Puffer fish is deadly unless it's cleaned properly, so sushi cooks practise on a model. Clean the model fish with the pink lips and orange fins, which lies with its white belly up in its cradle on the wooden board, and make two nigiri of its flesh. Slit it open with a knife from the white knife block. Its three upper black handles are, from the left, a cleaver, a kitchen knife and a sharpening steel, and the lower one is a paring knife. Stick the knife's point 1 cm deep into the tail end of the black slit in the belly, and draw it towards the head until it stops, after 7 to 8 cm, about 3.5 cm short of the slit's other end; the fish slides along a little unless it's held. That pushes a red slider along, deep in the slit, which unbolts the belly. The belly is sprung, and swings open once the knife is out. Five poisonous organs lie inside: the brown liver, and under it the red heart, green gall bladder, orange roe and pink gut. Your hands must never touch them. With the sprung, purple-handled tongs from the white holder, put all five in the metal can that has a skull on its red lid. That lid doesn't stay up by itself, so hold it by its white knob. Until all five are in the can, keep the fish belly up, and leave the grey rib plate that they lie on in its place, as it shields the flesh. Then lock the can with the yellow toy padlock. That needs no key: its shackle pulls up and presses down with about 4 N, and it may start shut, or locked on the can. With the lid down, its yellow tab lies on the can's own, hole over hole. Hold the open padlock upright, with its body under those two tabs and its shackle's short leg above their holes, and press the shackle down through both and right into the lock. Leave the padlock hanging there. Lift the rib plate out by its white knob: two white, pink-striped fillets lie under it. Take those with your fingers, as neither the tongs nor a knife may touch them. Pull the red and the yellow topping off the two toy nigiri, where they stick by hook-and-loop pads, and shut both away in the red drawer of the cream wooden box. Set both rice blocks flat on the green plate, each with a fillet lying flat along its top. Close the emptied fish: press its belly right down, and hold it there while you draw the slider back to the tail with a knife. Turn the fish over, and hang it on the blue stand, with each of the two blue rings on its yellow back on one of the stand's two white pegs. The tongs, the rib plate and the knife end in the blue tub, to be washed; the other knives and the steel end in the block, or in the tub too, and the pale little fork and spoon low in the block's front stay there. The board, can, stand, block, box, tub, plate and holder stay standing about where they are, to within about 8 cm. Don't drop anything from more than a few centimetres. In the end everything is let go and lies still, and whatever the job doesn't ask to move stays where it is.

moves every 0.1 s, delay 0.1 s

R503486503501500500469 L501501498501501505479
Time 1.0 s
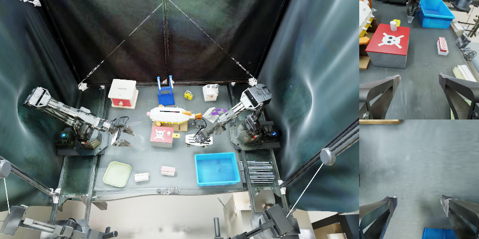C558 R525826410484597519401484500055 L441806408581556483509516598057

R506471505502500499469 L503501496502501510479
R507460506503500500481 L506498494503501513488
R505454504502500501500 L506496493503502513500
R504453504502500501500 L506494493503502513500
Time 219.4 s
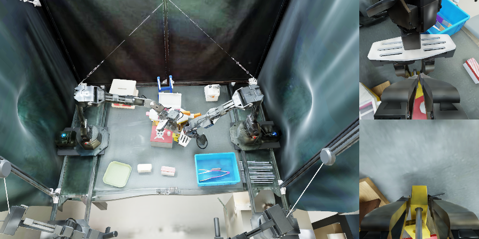C558 R504826419474596511539500592022 L501801419560572465550500587000

R505506501 L503507505
R504505501 L503508505
R504506501 L503508505
R505506501 L502506504
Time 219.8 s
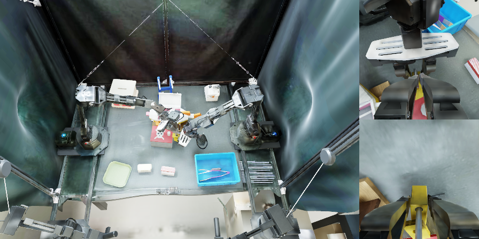C558 R504826419474596511539500592022 L501804419560572465550501587000

R505505501 L502503504
R505505501 L501501504
R505505501 L501501504
R505506501 L501500504
R505506501 L501501504
R505505501 L501501505
R505505501 L501501504
R505505502 L501501504
R505506501 L501501504
R505506501 L501501504
R505505501 L500501503
R505505501 L501501504
R505506501 L501501505
R506506501 L501501504
R505506501 L501501504
R505505501 L501500505
R505505501 L501501504
R506506501 L501501504
R506506501 L501500504
R505505501 L500501503
R505505501 L500501504
R505505501 L500501504
R505505501 L500501504
R505505501 L500501504
R504505502 L500501504
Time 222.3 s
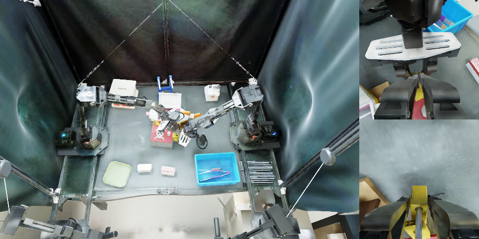C558 R505827419475596511539500592022 L502804419560572465550501587000

R502502501 L501501504
L500500503
L500501502
R500498499
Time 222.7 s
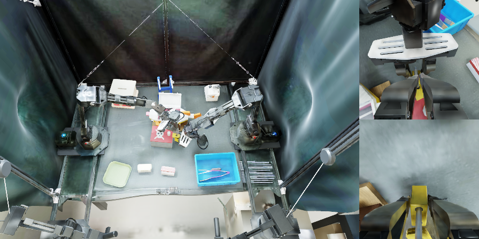C558 R506828419475596511540499592022 L502804421560572465550500587000

hold
R500498499 L500501502
R499498500
L500501502
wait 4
R499498500
hold
L502503499
L503505500
L503505499
L502506500
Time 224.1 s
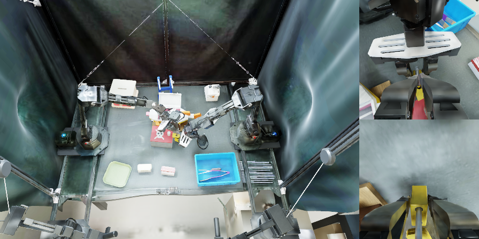C558 R506828419475596511540499592022 L502806421560572465550501587000

L502506499
L501506498
L499508499
L499509499
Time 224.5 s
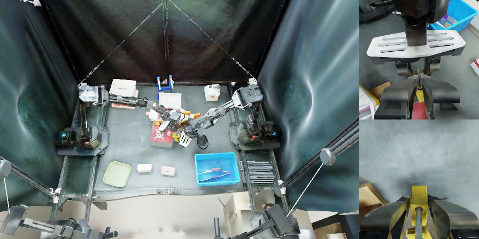C558 R506828419475596511540500592022 L504807421561571465550500587000

L498510499
L497512498
L495514498
L494515497
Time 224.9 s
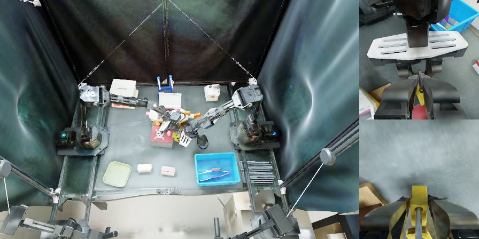C558 R506828419475596511540500592022 L504808421562570465549499587000

L494517498
L494517498
L494517497
L495516498
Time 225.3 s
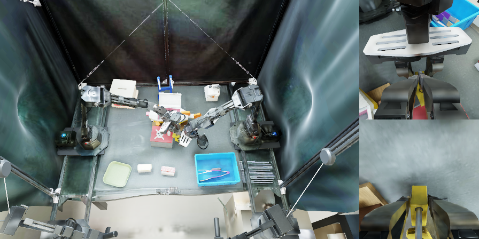C558 R506828419475596511540500592022 L504811421562570465549499587000

L494517498
L494516498
L494516498
L494516498
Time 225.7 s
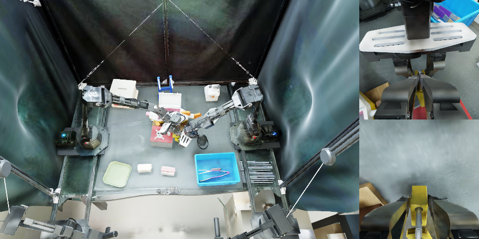C558 R506828419475596511540500592022 L505812421563570465549499587000

L493518498
L492520498500500503500
L500500500500500500500
R499498499
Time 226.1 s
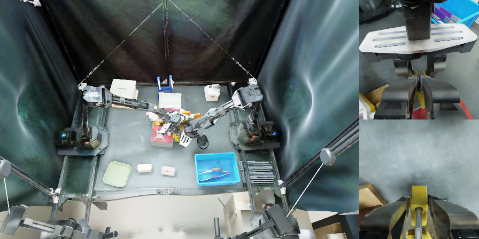C558 R506828420476596511540499592022 L505813421564569465549498587000

hold
L499502499
R498499499 L499503500
R499499499 L495489500
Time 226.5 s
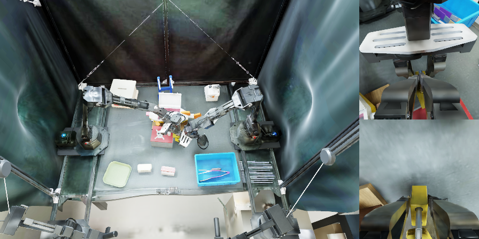C558 R506828420476596511540499592022 L505813421563569465549498587000

L491475499
L482468503500493500540
L473467508500487499540
R500500499500499500526 L465478511500482500535
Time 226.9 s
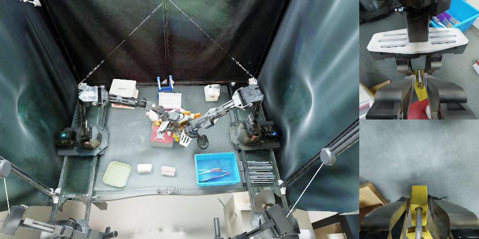C558 R506827420475596511540500592022 L501805423565570470542500591030

R500501500500500500526 L463488512499479501515
R500501500500500500517 L462494511499478502500
L462494510500479502500
L461495510501480502500
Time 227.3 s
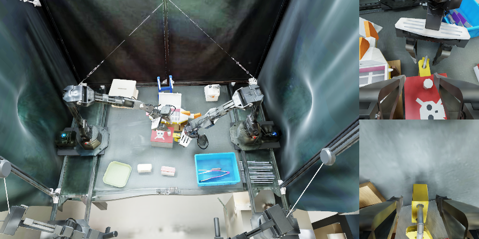C558 R506827420475596511540500592045 L488802429569572488514504599045

L462497510501480502500
R507492498 L462497512502480502500
R513483495 L462497512503482502500
R518478492 L462497512503482502500
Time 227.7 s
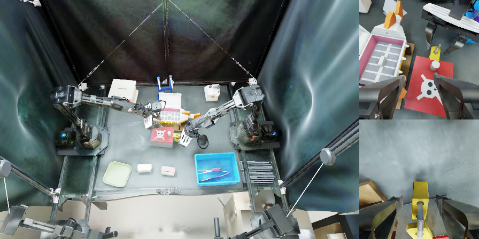C558 R506824420473596511540500591045 L476800435567574506483507598045

R520478490 L461498512503482503500
R516474489 L465500511503484504500
R512469488 L469501509502486504500
R506466487 L473501508502488503500
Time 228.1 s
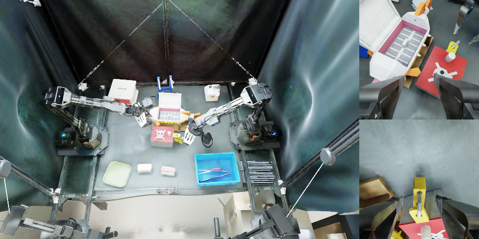C558 R511814417474596512540500592045 L464798440562575522459506591045

R494467483499497499513 L473502507501488503500
R484470478499494499513 L472503507501487504500
R481475477500492498507 L473502507501487503500
R476489475500490497500 L474503508501487504500
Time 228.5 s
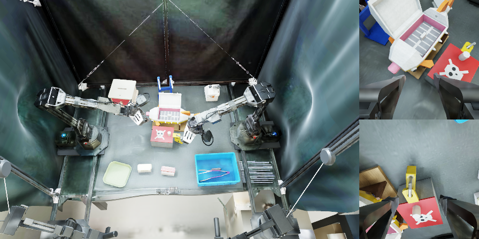C558 R506801411474596509535500594057 L454797444555577534441506581045

R471499472500488497500 L474503508500487504500
R468505472500487497500 L473502508500487503500
R467507472500486497500 L473503508500487503500
R466507471500486497500 L473503508501486504500
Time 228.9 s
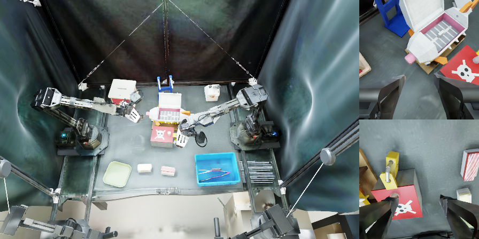C558 R496801403475597506523500597057 L447796447548578541429506570045

R466508471500486496500 L473503508501486504500
R467509471499487497500 L473503508500487504500
R469511470499487497500 L473502509500486504500
R469511470500488497500 L472503510500486504500
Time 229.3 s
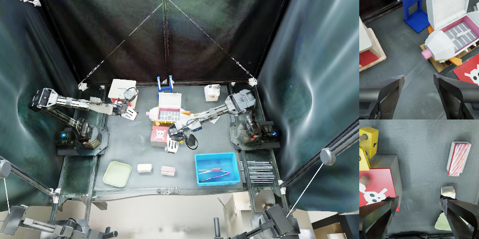C558 R484803395477597502508500600057 L438795450538579548417505556045

R471516470500490498500 L468503511500483504500
R475522469500491498500 L464503513500480505500
R485517478500494498500 L474504510500486505500
R489521479500496499500 L472504512500485505500
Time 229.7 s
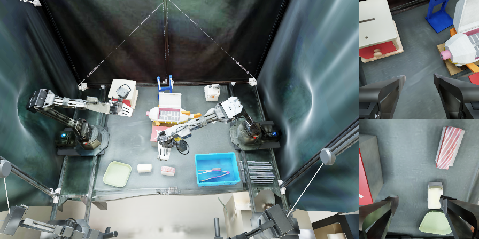C558 R475809387479598500499500600057 L428794454525581553408504538045

R488525478 L467504514499482504500
R487532475 L463509521500481504500
R488533474 L464515525500482504500
R492523481 L474516519500488504500
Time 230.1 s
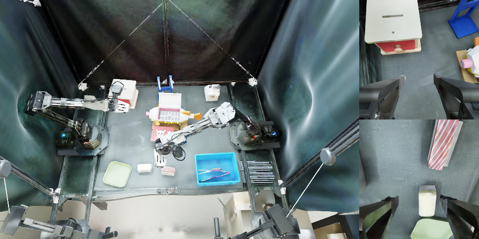C558 R470819381480598500497500600057 L418796460512582556402502518045

R496511488 L481520520500493504500
R499503493 L486526524500497503500
R499499495 L489523520500499503500
R500499495 L490523519501500503500
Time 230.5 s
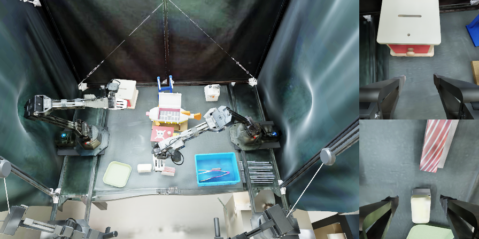C558 R469822379480598500497500600057 L413802468507583556400503509045

R500499496 L492524517501502503500
R500500496 L491525518500501503500
R500499496 L492518513500501504500
R500500496 L493516510500501504500
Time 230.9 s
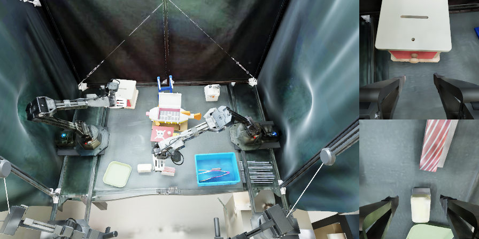C558 R469822379479598500497500600057 L411807473507582556400503509045

R501500495 L493516508500502504500
R501500496 L493516508500501503500
R501500496 L493514507500502503500
R501500496 L494513506500501503500
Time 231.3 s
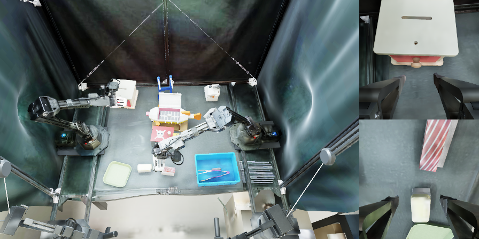C558 R469822379479598500497500600057 L411810476507582557401502510045

R501500496 L495512504500501503500
R501500496 L495511503499501503500
R501500496 L494511503499501503500
R501500496 L494511503499501503500
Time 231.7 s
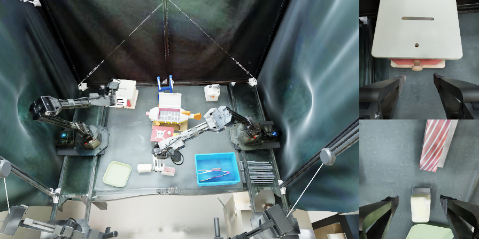C558 R469822379479598500497500600057 L410812478507582557401502510045

R501500496 L494511502499501503500
R501500496 L495509501500501504500
R501500496 L496508499500502503500
R501500496 L496507498499501503500
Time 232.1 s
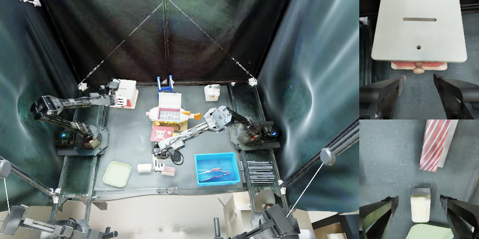C558 R469822379479598500497500600057 L410813479507582557401502510045

R501500496 L496507498499501503500
R501500496 L496507498499501503500
R501500496 L496506498499501503500
R501500496 L496506498
R501500496 L497506498499501503500
R501501496 L496506498499501503500
R501500495 L496506498
R501500496 L496506498
R501500496 L496506498
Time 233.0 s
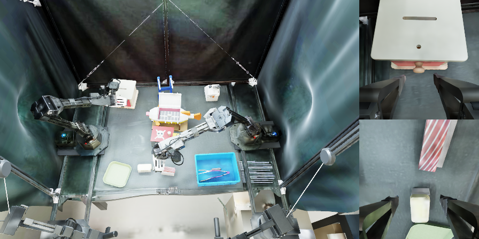C558 R469822378479598499497500600057 L410813479507582557401502510045

L496506498
L497505498
L496505498
L497506498
L496506498
L496505498
L497506498
L497505498
L497505498
L496505498
L497505498
L497505498
L497505499
L497510502
L497515504
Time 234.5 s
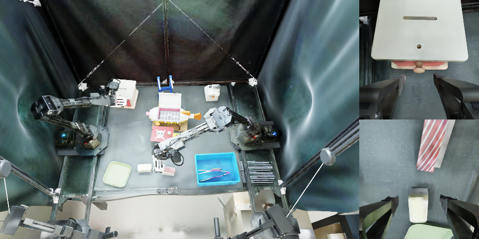C558 R469822378479598499496500600057 L410814479507582556401501510045

L497519506
L496520506
L496519506
L496517505
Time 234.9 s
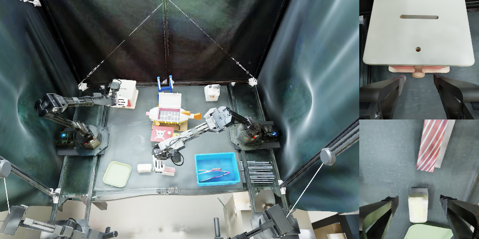C558 R469822378479598499496500600057 L410818483507582557401501510045

L496516503
L496512500
L496512499499501503500
L496513500
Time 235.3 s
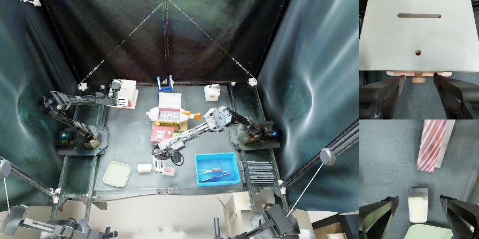C558 R469822378479598499496500600057 L411820484507582557401501510045

L495514501
L495513501
L496510499
L495508497
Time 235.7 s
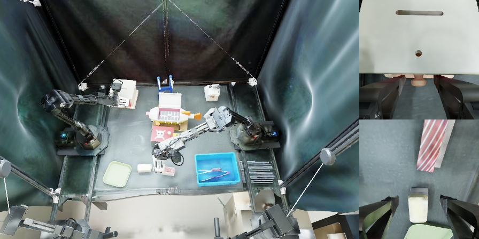C558 R469822378479598499496500600057 L411823486507582557401501511045

L495506498
L495507497
L495507497
L495506497
L495506497
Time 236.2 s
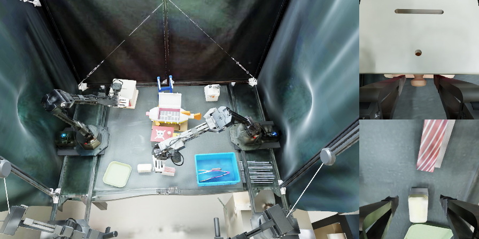C558 R469822378479598499496500600057 L411823486507582557401501511045

L494506497
L495506498
L495506497
L495506497
L495506497
L495506497
L494506497
L495506497
L495506497
L495506497
L495506497
L494506497
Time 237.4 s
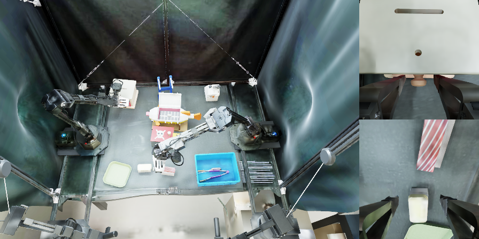C558 R469822378479598499496500600057 L411823486507582557401501511045

L495505497
L497503498
L499502499
L498503498
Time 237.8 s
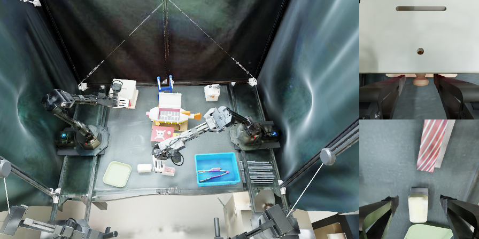C558 R469822378479598499496500600057 L410824485506582557401500511045

L498503498
L498502499
L499502499500500500467
L499502498500501501467
L499503498499501501480
L498502498499500501491
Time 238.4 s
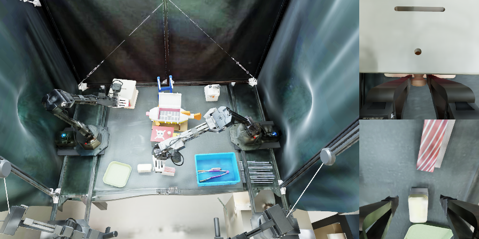C558 R469822378479598499496500600057 L410824485506582557401500511022

L498503497499500501491
L499502499500501501491
L498503488
L497503478
L496502471
L496502469
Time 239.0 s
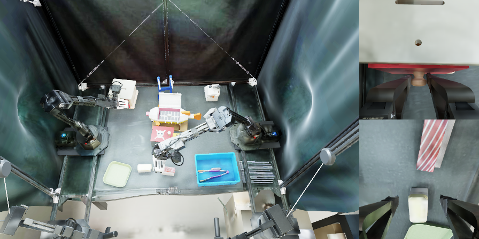C558 R469822378479598499496500600057 L409824479506582557401500511022

L496501469
L496501469
L497502480
L498502482
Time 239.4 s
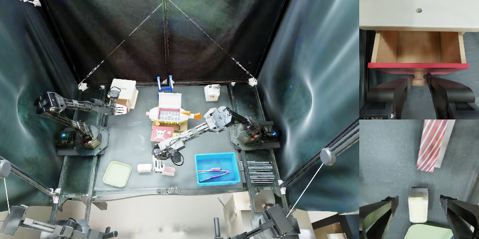C558 R469822378479598499496500600057 L408824471506582557401500511022

L497502482
L498501481
L498501487
L499501489
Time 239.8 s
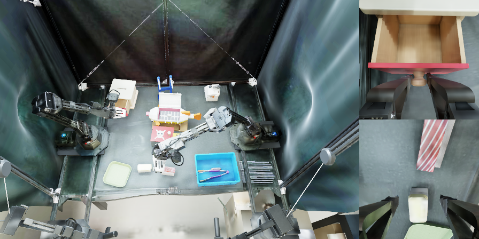C558 R469822378479598499496500600057 L407824466506582557401500511022

L499502490
L499501489
L498501489
L499501489
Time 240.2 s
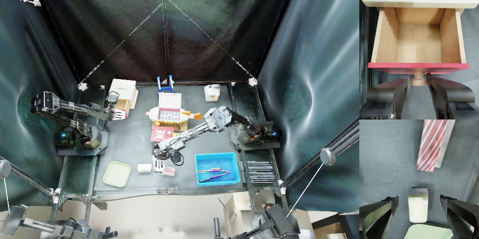C558 R469822378479598499496500600057 L407824463506582557401500511022

L499502490
L499501493
L499501495
L500501497
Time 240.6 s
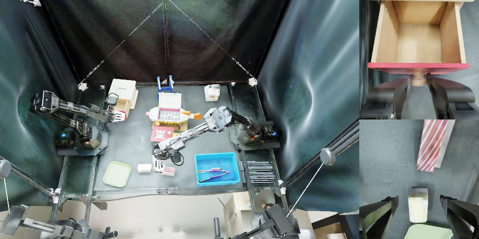C558 R469822378479598499496500600057 L407824461506582557401500511022

L500501498
L500501498
hold
L500501498
L499501499
hold
L499501499
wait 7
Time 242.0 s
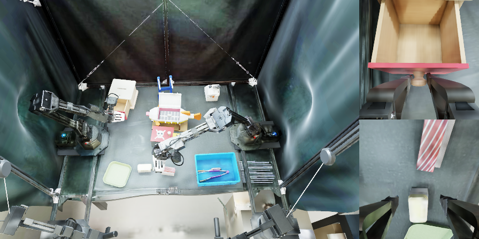C558 R469822378479598499496500600057 L407824460506582557401500511022

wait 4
L500501499499500500521
L500501500500500500521
L500501500500499500515
hold
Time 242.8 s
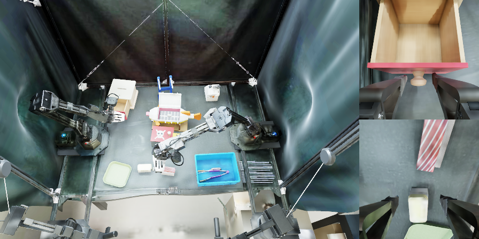C558 R469822378479598499496500600057 L407824460506582557401499512042

hold
hold
hold
hold
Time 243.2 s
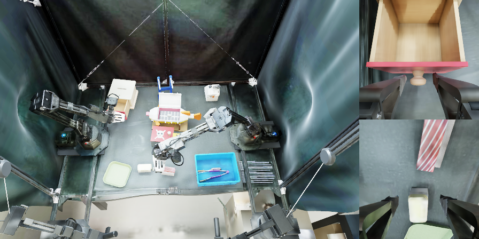C558 R469822378479598499496500600057 L407824460506582557401499512042

hold
L499485493
L499471486
L509464473500506499516
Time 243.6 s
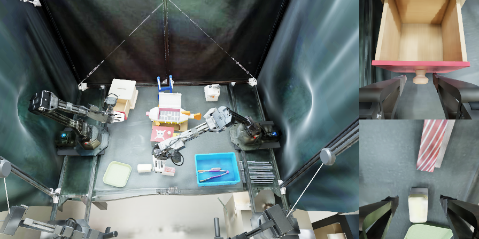C558 R469822378479598499496500600057 L406820458505582557401499510042

L515466464500511498516
L520474460501516498509
L522480462501517497500
L522485466501515498500
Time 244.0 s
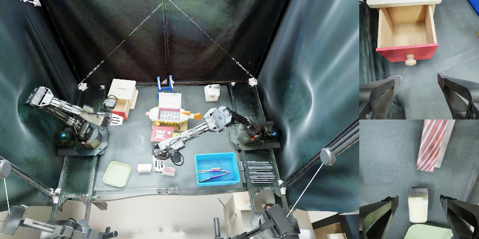C558 R469822378479598499496500600057 L412811444518581556404501529058

L522486467501514497500
L523486467502515497500
L522487467502516498500
L522487466502517498500
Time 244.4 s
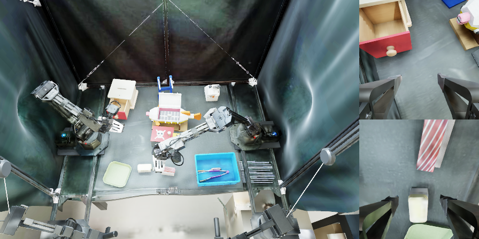C558 R469822378479598499496500600057 L418807434528579554410502544058

L523487465502517497500
L521489469501515497500
L521491467501516497500
L522490465502517497500
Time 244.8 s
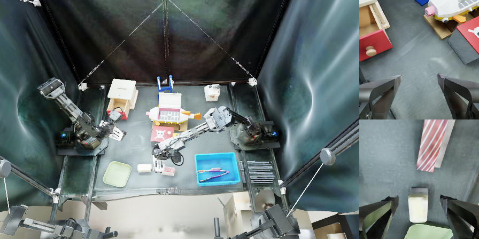C558 R469822378479598499496500600057 L424805423539578549420502560058

L519492469501515498500
L518494468501517497500
L520495465502519497500
L516495471501516498500
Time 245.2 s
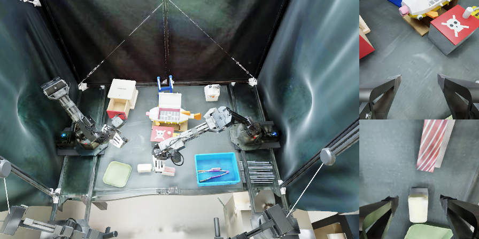C558 R469822378479598499496500600057 L430804412550575542434503575058

L516497470501518498500
L518499467501519497500
L519501461502523496500
L518503460502525496500
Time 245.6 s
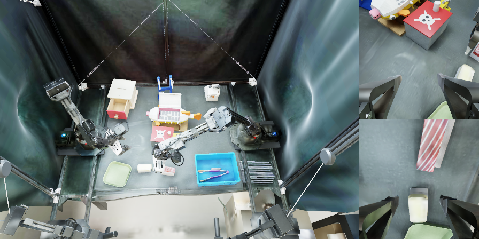C558 R469822378479598499496500600057 L435805401560573532452502587058

L518505461502525496500
L517506462502525496500
L515509465502523497500
L512511470503520498500
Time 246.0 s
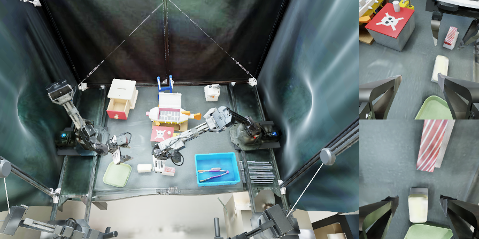C558 R469822378479598499496500600057 L441807388570570514478502598058

L510510475502516498500
L508510483502511498500
L506511489501506499500
L505510493500503499500
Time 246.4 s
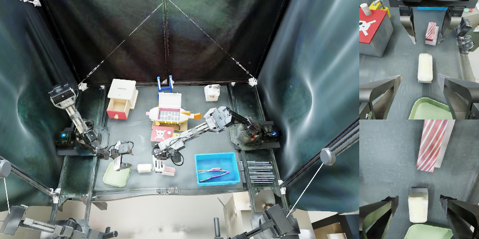C558 R469822378479598499496500600057 L443812381572569505493499600058

L504508495
L504506495
L503506498500501500500
L503506498
